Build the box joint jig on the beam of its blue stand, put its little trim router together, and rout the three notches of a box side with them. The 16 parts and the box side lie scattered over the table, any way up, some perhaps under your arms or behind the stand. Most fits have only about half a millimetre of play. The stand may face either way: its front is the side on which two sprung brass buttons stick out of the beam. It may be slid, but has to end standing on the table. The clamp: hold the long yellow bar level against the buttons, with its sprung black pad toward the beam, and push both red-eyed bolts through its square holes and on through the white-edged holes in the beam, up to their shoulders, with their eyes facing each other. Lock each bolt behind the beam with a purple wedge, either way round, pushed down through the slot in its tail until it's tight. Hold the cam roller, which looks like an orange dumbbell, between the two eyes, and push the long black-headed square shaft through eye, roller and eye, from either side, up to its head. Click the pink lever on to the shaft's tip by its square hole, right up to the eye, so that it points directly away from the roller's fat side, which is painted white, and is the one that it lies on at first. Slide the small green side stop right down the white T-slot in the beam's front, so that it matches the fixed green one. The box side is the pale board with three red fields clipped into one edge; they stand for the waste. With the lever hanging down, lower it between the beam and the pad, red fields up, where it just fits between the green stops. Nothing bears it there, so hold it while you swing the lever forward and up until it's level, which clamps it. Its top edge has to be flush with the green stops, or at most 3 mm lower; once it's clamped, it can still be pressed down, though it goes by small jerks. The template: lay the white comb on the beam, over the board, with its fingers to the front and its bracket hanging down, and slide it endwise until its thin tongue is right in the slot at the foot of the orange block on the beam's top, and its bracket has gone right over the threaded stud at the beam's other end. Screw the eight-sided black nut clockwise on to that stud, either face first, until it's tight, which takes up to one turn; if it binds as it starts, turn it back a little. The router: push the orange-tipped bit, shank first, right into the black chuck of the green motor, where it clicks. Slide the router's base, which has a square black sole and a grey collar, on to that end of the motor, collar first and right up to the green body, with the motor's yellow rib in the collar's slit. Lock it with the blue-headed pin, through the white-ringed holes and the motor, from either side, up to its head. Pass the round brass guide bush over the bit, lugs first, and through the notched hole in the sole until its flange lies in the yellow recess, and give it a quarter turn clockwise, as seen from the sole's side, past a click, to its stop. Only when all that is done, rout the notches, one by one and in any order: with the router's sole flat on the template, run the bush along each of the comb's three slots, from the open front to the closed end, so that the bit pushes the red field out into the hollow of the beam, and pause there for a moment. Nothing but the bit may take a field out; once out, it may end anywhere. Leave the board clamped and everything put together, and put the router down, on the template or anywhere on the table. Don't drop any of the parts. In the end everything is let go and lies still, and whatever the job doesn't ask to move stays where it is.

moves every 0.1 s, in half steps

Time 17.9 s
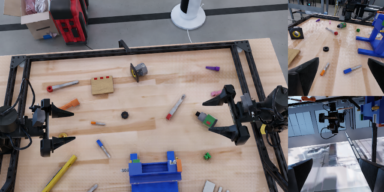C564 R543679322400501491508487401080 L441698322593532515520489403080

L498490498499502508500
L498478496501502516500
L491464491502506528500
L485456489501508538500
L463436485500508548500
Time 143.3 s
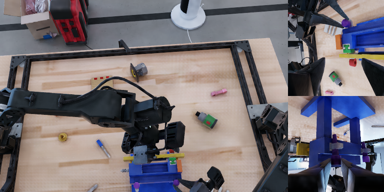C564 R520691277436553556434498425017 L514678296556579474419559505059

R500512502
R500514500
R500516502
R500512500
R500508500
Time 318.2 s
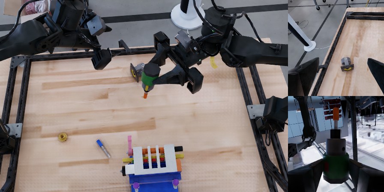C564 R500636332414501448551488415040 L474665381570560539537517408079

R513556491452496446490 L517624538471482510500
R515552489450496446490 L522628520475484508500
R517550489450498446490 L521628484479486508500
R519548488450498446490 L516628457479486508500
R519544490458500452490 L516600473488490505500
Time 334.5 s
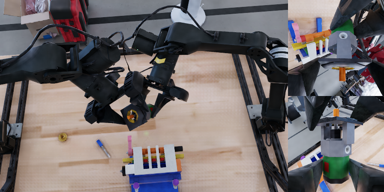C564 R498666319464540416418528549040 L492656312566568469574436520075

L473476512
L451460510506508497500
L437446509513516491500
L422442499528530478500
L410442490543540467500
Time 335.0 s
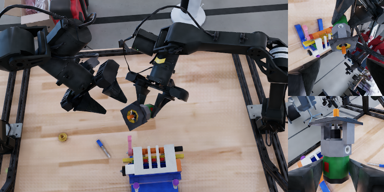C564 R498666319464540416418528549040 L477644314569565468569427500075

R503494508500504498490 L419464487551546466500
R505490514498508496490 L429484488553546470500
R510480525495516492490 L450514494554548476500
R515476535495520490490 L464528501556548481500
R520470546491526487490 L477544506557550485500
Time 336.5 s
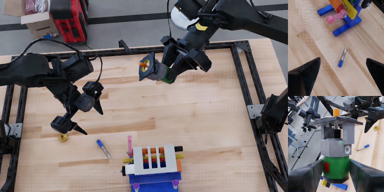C564 R511651340435538434459555573040 L459688320544581462448490415075

L473636510522560498500
L476618500514548497500
L485600493508534499500
L497572488504516500500
L505554486
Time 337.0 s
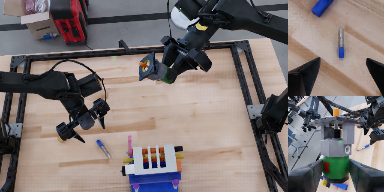C564 R511651340435538434459555573040 L454716320531585458421499439075

L507526493
L502510498
hold
hold
hold
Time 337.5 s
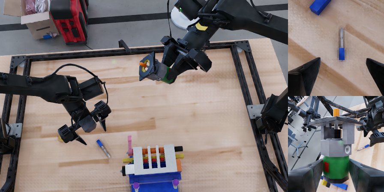C564 R511651340435538434459555573040 L455718319531585458421499439075

L500508498500500500460
L502514496500500500460
L505524492498498502470
L505530492496498502490
L505532492
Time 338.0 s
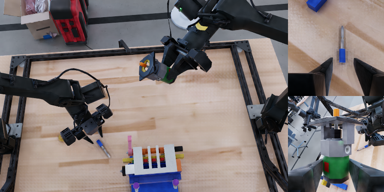C564 R511651340435538434459555573040 L455723318531585457421498438033

L507532491
L505528490
L502522494
L500510498
hold
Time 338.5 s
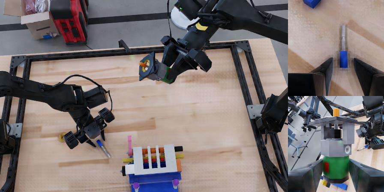C564 R511651340435538434459555573040 L457727316532584457421498439033

hold
hold
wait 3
L500500500500500500467
L498502500500500502467
L500500500500500500481
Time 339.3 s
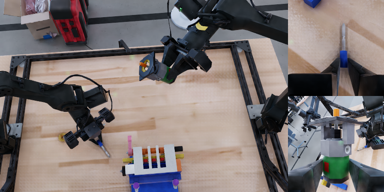C564 R511651340435538434459555573040 L457728317532584457421498438011

L500500500500500500490
L500500498500500500490
L500500500500500500490
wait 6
L502480500
L502462500
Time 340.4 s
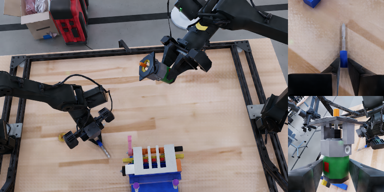C564 R511651340435538434459555573040 L456726316530585457421497438011

L514434497496488496490
L525416494493474491490
L538398483481452488490
L546388476469440485490
L551386472461436485490
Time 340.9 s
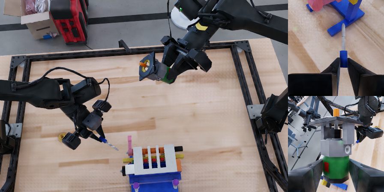C564 R511651340435538434459555573040 L464704313551576459447490416011

L552386474461438483490
L566390479459438481490
L577394486460438479490
L585396489458440474490
L589394489458442470490
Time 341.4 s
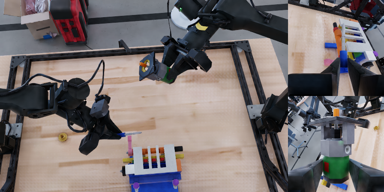C564 R511651340435538434459555573040 L482679308581552473493463407011

L585396491455446468490
L577398490451450468490
L565406491447454465490
L557412495447456465490
L546426502445458465490
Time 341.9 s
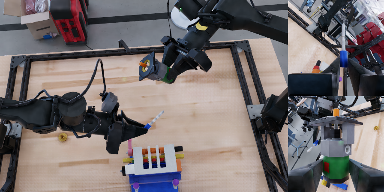C564 R511651340435538434459555573040 L500658306598521497514427433011

L540432505445458463490
L531448513445458463490
L525460518445458463490
L514472521445462463490
L508476521445462461490
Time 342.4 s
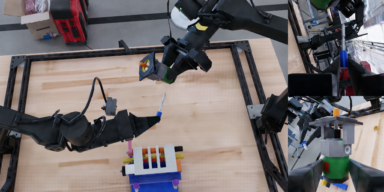C564 R511651340435538434459555573040 L507649309595498530504402479011

L502484522453468466490
L498488522460474469490
L499492532478486480490
L499492540489494489490
L500492528
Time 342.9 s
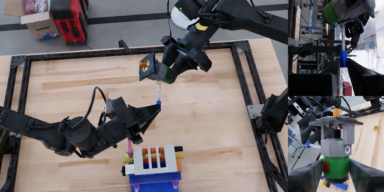C564 R511651340435538434459555573040 L507648317588491547489401501011

L499492508
L498492498
L498492500
L500492500
L500492500
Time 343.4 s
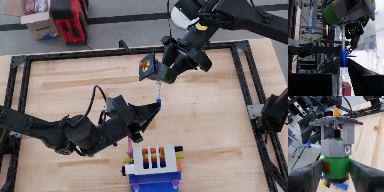C564 R511651340435538434459555573040 L507648317588490547488401502011

L498494500
hold
hold
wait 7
L502502500504494500490
L502504500506488499490
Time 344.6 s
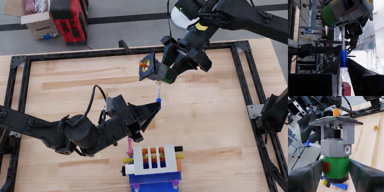C564 R511651340435538434459555573040 L507647317587489548488401500011

L502502504504490498490
L499502506
L499498508
L501500508
L501500506
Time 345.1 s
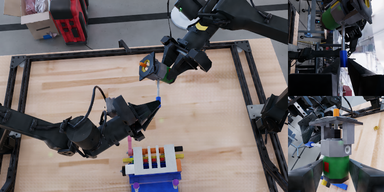C564 R511651340435538434459555573040 L507648318585488551487401498011

L499498506
L499498506
L499500506
L501500506
L501500506
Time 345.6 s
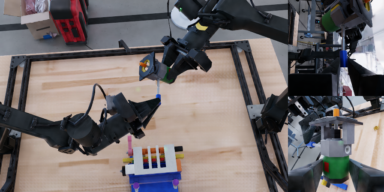C564 R511651340435538434459555573040 L507648320585488551487401498011

L499498508
L499498506
L499500506
L499500506
L499500508
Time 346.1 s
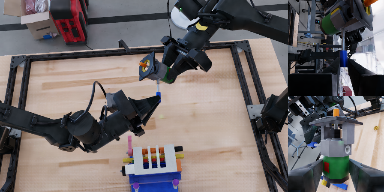C564 R511651340435538434459555573040 L507648322585488551487401498011

L501500506
hold
hold
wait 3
L499500508500500500508
L501498514
